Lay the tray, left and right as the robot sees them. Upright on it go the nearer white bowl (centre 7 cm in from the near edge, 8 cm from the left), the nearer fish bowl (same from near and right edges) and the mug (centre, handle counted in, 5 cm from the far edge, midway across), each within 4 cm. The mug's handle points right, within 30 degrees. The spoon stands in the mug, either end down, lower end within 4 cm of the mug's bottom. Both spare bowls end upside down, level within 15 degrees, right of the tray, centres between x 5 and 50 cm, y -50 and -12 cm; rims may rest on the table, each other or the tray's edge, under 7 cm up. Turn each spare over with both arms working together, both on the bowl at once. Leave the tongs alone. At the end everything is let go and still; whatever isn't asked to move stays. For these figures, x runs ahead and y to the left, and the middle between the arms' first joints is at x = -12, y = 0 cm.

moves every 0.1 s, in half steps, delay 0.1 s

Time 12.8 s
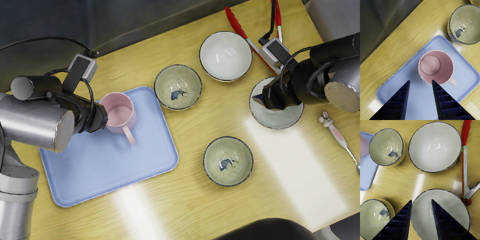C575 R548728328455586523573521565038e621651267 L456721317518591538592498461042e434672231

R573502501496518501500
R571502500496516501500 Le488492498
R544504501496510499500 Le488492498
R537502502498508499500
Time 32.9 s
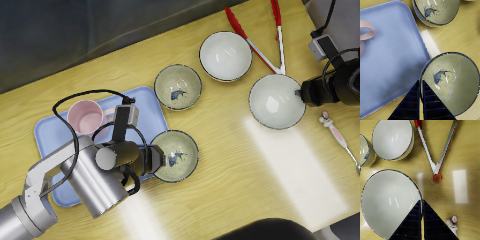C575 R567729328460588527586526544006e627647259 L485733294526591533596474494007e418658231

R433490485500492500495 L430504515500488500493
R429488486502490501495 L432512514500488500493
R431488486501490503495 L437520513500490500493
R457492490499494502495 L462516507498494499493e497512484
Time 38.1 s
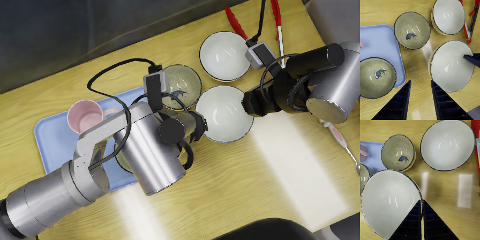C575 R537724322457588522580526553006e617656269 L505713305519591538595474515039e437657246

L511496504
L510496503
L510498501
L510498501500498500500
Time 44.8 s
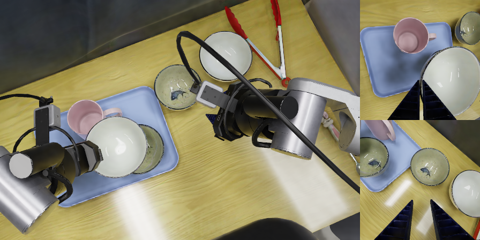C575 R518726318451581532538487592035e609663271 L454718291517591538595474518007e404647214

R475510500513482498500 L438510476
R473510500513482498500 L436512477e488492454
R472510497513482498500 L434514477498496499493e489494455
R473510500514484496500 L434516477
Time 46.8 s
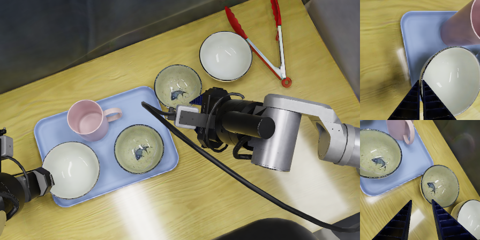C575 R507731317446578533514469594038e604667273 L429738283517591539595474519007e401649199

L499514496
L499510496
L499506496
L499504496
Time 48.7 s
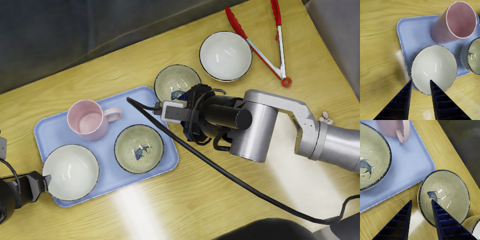C575 R500742323446577534514469594038e594672274 L430726280520589540596474510036e398641195

R482524509 L528442524510522501505
R491514503498500499462 L525448521510520501507
R496504499500500500461 L527450519510520501507
R497502497500500500477 L518462516508514502500e500500506
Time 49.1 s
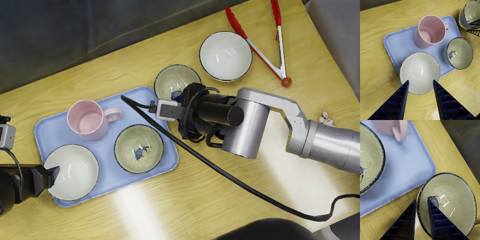C575 R498745325447578534514469594016e591674275 L436715285527586543596474492047e397638196

R497502495498500499492 L508482507504506501500e501506503
R497500495498500499492 L504496501
R497500497500500500492
hold
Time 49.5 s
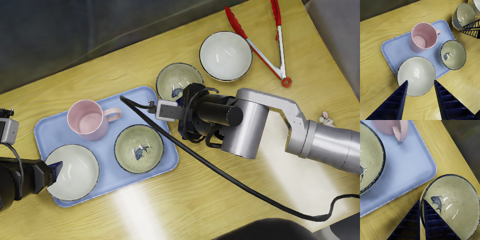C575 R498746325447578533514469594009e591674275 L438711286528585544596475487049e397638197

R498486493
R499474491
R499476497
R498480499
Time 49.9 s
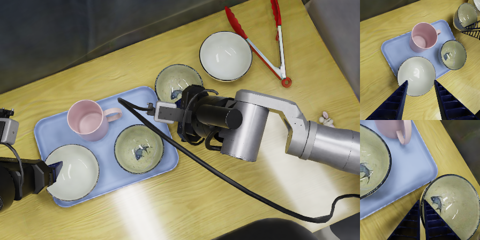C575 R497743323447578533513469594009e591673275 L438711286528585544596475488049e397638197

R499480497
R498480499
R499484502
R499484502
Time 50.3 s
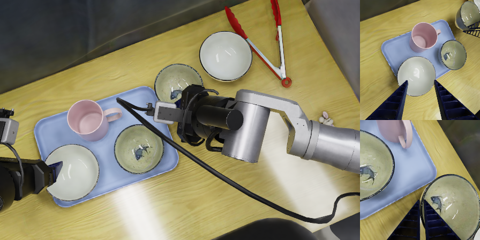C575 R497740322447578533513469594009e592673275 L438711286528585544596475488049e397638197

R497484501
R497484501
R499488502
R501492504
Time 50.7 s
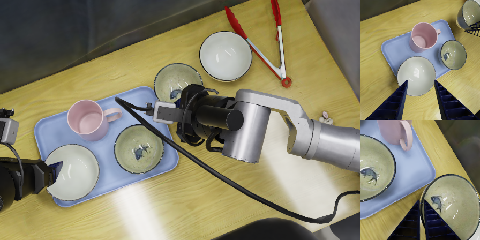C575 R497738322447578533513469594009e592672275 L438711286528585544596475488049e397638197

R501494504
R499496504
R499496504
R499496504
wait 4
R502494486491506503492
R503488472479512506492
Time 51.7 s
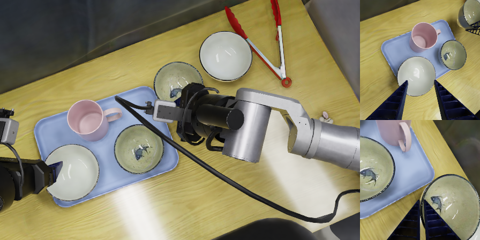C575 R497737322447578533514470594009e593672276 L438711286528585544596475488049e397638197

R507484460473516506492 L517504493502508501500
R507480458470520507492 L536510486506516500500
R506480456470520509492 L554516477508520501500
R508482456470518509492 L559520473508522501500
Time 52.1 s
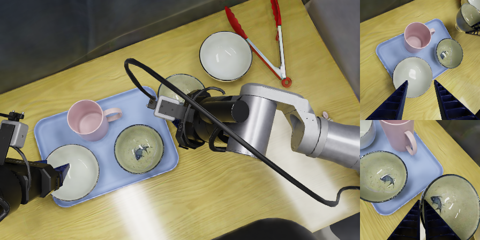C575 R498733314446581523528491596009e594672275 L443712285531584545595476479049e398639196

R510484457470518509492 L564518472509524499506
R509484459472520510492 L561518473508522501506
R509486459471520512492 L561518473508522501506
R512486458472520514492 L564518472509524499500
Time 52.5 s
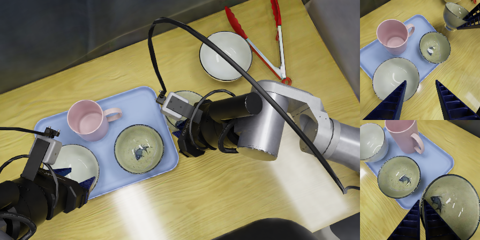C575 R499729305443581513541514590009e597672272 L455715280537581545590479462055e398642195

R513488460472520516492 L562518472509522499500
R511490459472520516492 L561518473508522501500
R514492463474520517492e529512450 L561518473508524501505
R515492459473520519492e529510444 L562518472508524501505
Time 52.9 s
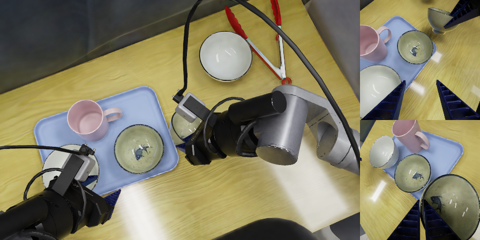C575 R501726297435576507551537578009e603673265 L468719275544578544582483446059e400647194

R515494459473520519492 L562518472508522501505e516538495
R515494461475520519492 L562518472509522499500e518540495
R519498462474520521492 L559518473509522499500
R519500460474520521492 L559518473508522501500
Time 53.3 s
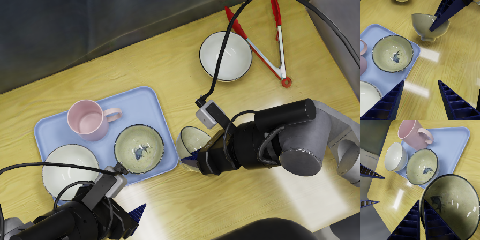C575 R504724288425566503554558561009e610674253 L480722270551575541572489432064e403655194

R523504461477522520492 L561516473508524501505
R522502459478520522492 L562518472508524501505
R522504459477520524492 L561518473508522501505
R523508461477522524492 L561516473509522499500
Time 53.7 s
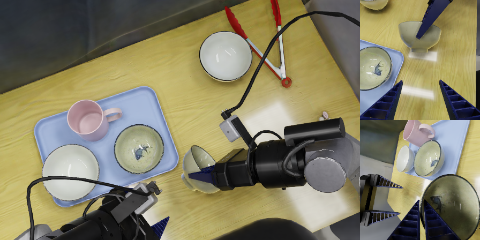C575 R507723280415552505549576543009e615672238 L493726265557573537559495420069e407661196

R526510458477522524492 L560522477508520501500
R526510458479522525492 L556530484506518502500
R525510462479522525492e476500406 L549534493502512501500
R525512462479520525492 L539536504502506501500
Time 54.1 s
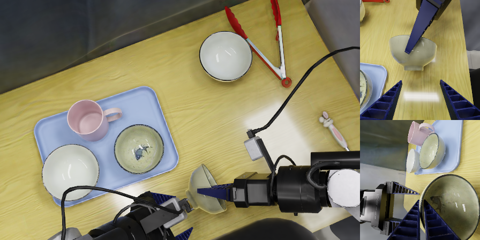C575 R512724272408536512538589525009e615671221 L505730262562571533547499412071e412668198

R517510478487512513492 L533536509
R509508492496506501492 L528536511
L515522507500500500474
L502508501500500500474
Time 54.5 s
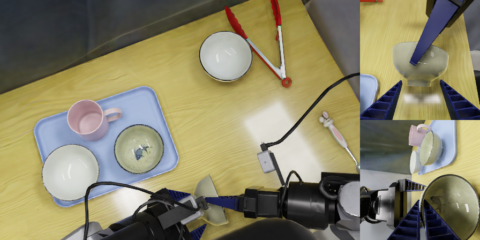C575 R514725269406530517533593517009e612671212 L512736264563571533546500411065e418674201

L498502499500500500485
R497496497 L501502498498502499493
R497496497 L501502498498502499493
R496496499 L501502496500500500494e504506493
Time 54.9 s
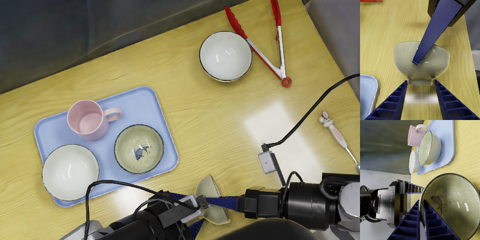C575 R515726269406531517533593516009e612671212 L512737264563571532545500411052e418674202

R506496502494498511492 L505500497500500500504e508508494
R513494506489498520492 L510496501
R521496513485500527492 L513494504
R524496516484500531492 L515494505
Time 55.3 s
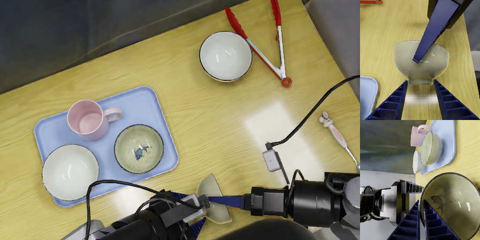C575 R517725270404522515524596512009e610673213 L513736265563570533545501411051e419675202

R515500511489500520492 L511498504
R511502510493500517492 L510500503
R514502509492500518492 L512500502
R513502511491500516492 L511502504
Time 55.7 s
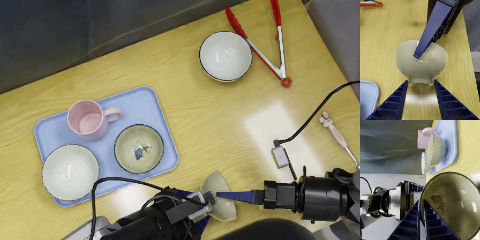C575 R521725272401508514508600504009e607678218 L515735266563570533545501411050e421676203

R508502507494500513492 L508502501
R506502506494500511492 L506502500
R506502506495500509492 L506504500
R508502507495500509492 L508504501
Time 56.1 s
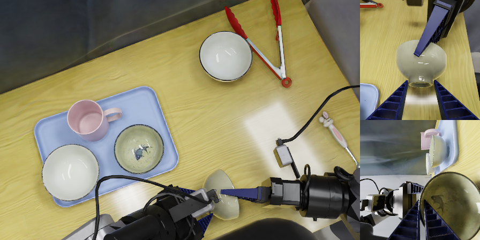C575 R523726273401500514500600499009e604681222 L517735267563570533546501411049e422677204

R509502505494500511492 L509504499
R507502504496500511492 L509504499
R503502503498500506492 L505504497
L501504496
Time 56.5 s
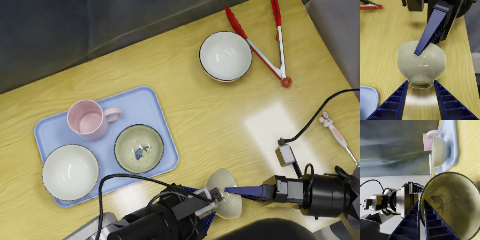C575 R525726274401494514493600496009e602682225 L518734267563570533546501411049e423678205

L501506496
L501506496
L501506496
L501506496
L501506496
L502506494
R503506503500500500507 L505504497497500501514
R511510506 L511502499497500503500
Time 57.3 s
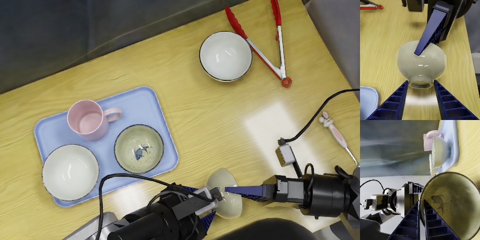C575 R525726274401493514493600496009e602683226 L518734268563570533546501411051e424678206

R520516511501500498508 L515500505496500505495
R527522513502500494500 L518498510496500507489
R532530517502500488514 L522498509496502507493
R533538515502500486500 L527500509496502507500
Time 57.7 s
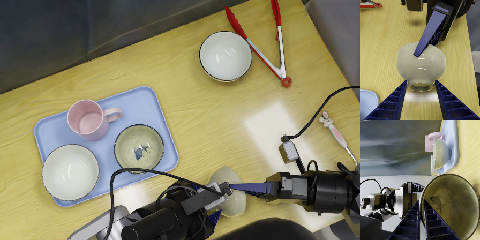C575 R528727276401492514492600497013e601683229 L522734269560574531546501411053e428679210

R532538512506500483506 L525504508496500507500
R529538509507500479500 L523506507496500507500
R523538505509500473516 L514508502496502505509
R519538500510500470516 L505510497496502505509
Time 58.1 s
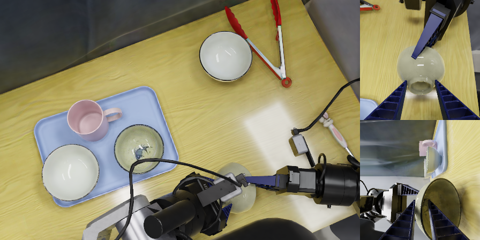C575 R533731280401501515501600503029e604682231 L527733272557576530546501411054e433681216

R516532495510498468525 L492502493497500503508
R513520498514500469518 L484490491
R507514498516500469527e518480457 L473484487
R503516497514500469519e513480458 L470482482
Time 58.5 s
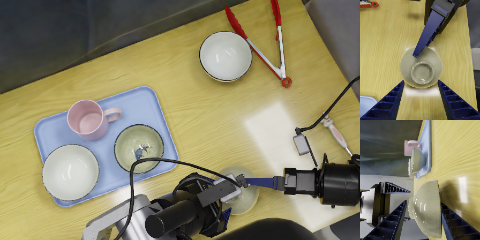C575 R535737280404521515523597512062e609677225 L525732270556578529545500411063e432680216

R500510500516500471526 L468480483499500502506
R499510496515498473518 L468478481499500502506
R505508497512500475519 L468476481500500500506
R512506502512500476511 L466478481
